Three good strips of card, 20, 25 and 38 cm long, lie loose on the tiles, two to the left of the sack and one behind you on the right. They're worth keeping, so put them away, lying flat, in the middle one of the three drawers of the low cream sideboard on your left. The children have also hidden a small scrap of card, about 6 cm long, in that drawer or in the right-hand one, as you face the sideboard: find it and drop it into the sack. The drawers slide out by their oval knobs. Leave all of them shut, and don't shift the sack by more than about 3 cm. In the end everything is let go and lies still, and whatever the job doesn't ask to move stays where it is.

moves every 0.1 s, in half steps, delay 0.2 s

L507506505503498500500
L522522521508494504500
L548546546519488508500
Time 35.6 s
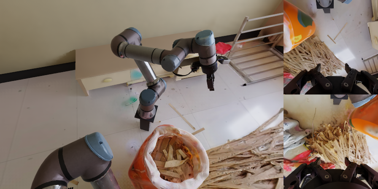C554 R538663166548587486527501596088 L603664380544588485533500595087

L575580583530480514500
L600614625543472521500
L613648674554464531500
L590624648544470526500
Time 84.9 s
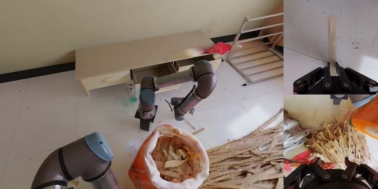C554 R538663166548587486527501596087 L606843423501600500583500555023

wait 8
L500482500
L500466500
L501418502503494500490
L501374502503486500490
L501338502506476501490
L500316503507470502490
L498352501506476501490
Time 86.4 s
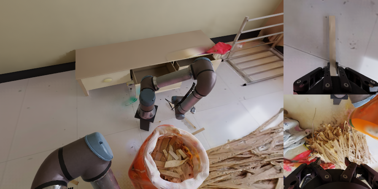C554 R538663166548587486527501596087 L606835423500600501582499557023

L492348506506474501490
L489344512507472499490
L477332526508468501490
L466322541508466501490
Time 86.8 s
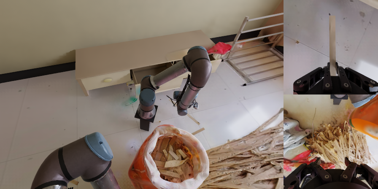C554 R538663166548587486527501596087 L606816424499600503575498566023

L468360537507472499490
L455366555507472499490
L442370568507470499490
L427370588507468499490
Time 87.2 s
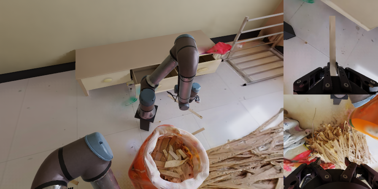C554 R538663166548587486527501596087 L604798427499600506567497574023

L414368604510464500490
L430400585507472499490
L424402590507472499490
L421402596507472499490
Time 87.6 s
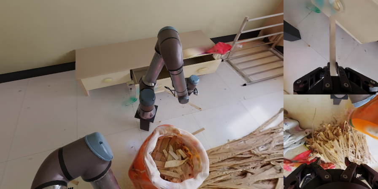C554 R538663166548587486527501596087 L596781437498600509556494583023

L411394606509468498490
L429414587507474499490
L425408592509472498490
L421404596509472498490
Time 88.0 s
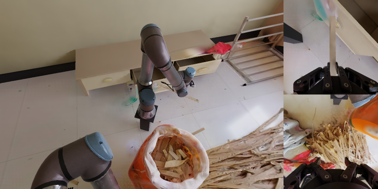C554 R538663166548587486527501596087 L588771446497599511547491588023

L412394608509468498490
L429414587507476496490
L431418583506476498490
L435422579506478498490
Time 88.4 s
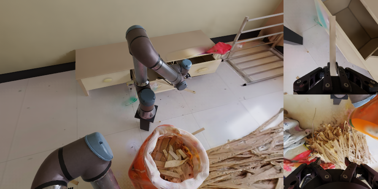C554 R538663166548587486527501596087 L577758459496599515535488593023

L450440559506482498490
L464458542503488497490
L479474525502492499490
L490486513
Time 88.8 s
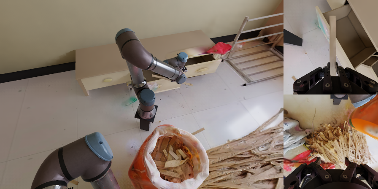C554 R538663166548587486527501596087 L570749468496599517526485595023

L495492507
L498496504
hold
hold
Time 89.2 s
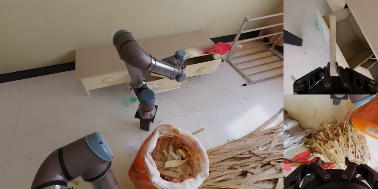C554 R538663166548587486527501596087 L568747470495598517524485596023

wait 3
L493504516502494499490
L471514560506478495490
L434526618512458493490
L387540675518436488490
L344550707523422487490
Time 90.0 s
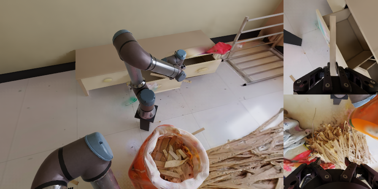C554 R538663166548587486527501596087 L567747473496598517520484597023

L365542667518436490490
L352542654518438490490
L375534615513450494490
L405524580510464497490
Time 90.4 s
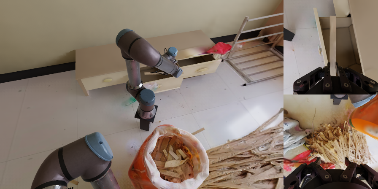C554 R538663166548587486527501596087 L553752494495597524493476597023

L437516549506478498490
L465510526504488499490
L482506512503494500490
L492504506
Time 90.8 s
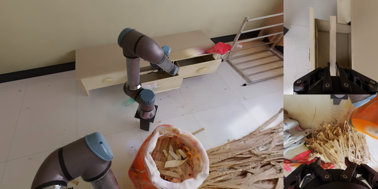C554 R538663166548587486527501596087 L541755505493596527477472593023

L496504501
L497502500
hold
hold
